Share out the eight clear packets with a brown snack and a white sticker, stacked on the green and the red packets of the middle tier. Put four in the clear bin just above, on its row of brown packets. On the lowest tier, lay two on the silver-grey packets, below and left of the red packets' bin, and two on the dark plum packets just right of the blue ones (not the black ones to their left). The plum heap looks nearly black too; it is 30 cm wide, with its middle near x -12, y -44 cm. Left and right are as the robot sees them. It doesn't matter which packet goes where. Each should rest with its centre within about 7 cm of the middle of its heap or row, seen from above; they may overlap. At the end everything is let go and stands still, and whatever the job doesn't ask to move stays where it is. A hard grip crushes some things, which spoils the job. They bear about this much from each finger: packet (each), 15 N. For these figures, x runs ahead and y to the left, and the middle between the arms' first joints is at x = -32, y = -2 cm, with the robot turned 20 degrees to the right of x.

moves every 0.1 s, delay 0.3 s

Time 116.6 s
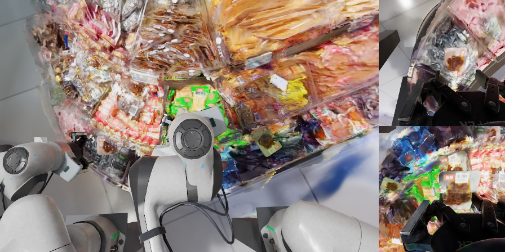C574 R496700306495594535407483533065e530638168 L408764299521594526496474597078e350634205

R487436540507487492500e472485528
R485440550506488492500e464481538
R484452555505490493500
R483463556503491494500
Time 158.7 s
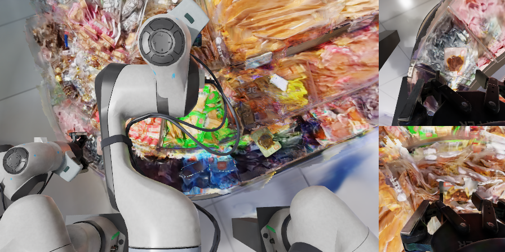C574 R489667356500583556400499500065e509625202 L408764299521594526496474597078e350634205

hold
hold
hold
R502500501
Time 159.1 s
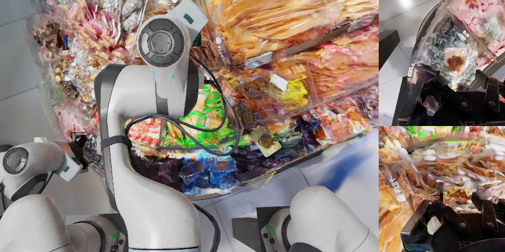C574 R488667356499583556400500500065e509625202 L408764299521594526496474597078e350634205

R502500501
R502500500500501500514
R502500500500501500514
R502500500500501500513
R502500500
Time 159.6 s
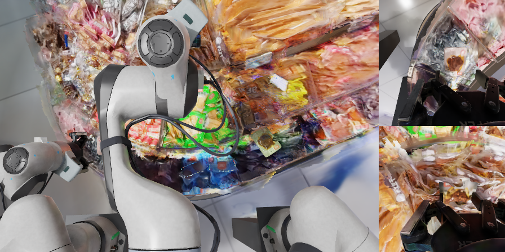C574 R488667355499583556400500500065e509625202 L408764299521594526496474597078e350634205

R502500500
R502500500
R502500500
R502500500
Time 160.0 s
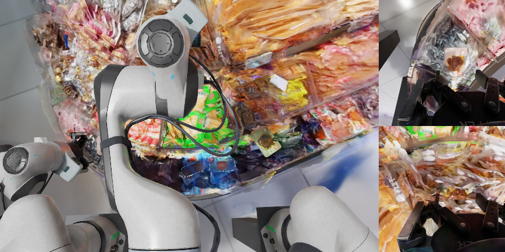C574 R488667355499583556400499500079e509625202 L408764299521594526496474597078e350634205

R502500500
R502500500
R502486496
R502472492
R504463477498500499500
R505460462495499498500
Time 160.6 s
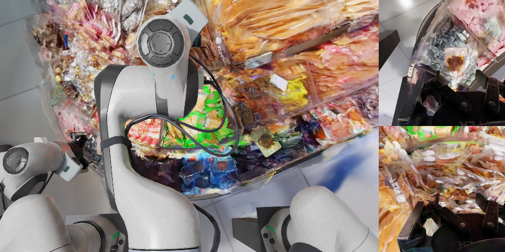C574 R488667356499583556400499500079e509625201 L408764299521594526496474597078e350634205

R504466451493499498500
R505474448492499498500
R508483452493500498500
R510493465494501497500
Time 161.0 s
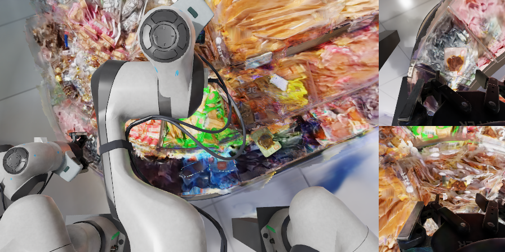C574 R490655349498584554400498500079e512624197 L408764299521594526496474597078e350634205

R511496471495501497500
R512498476496501497500
R512497478496501497500
R512497479497501497500
